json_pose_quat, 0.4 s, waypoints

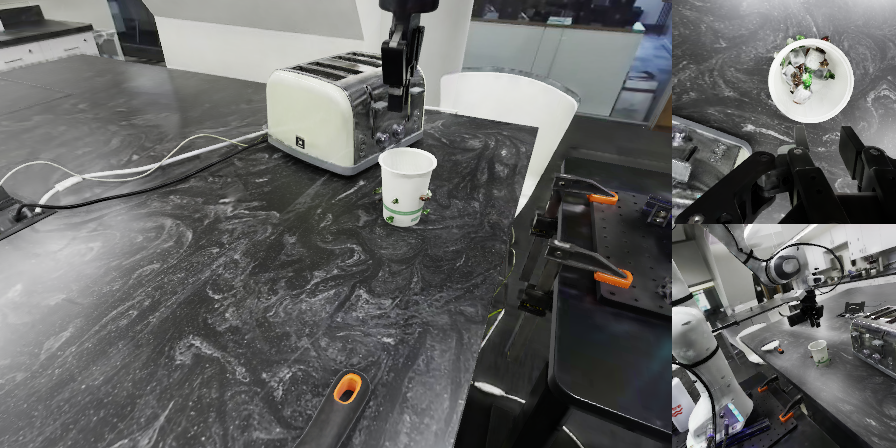R 464 41 200, 0 -1 -100, -7 100 -1, 30. Camera 305 581 385, 35 -73 -59, -90 -43 0
{"arm": {"position": [0.464, 0.041, 0.200], "rotation": [0.000, 0.037, -0.999, 0.003], "gripper": 0.030}}

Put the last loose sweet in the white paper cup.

{"arm": {"position": [0.467, 0.041, 0.198], "rotation": [0.003, 0.036, -0.999, 0.003]}}
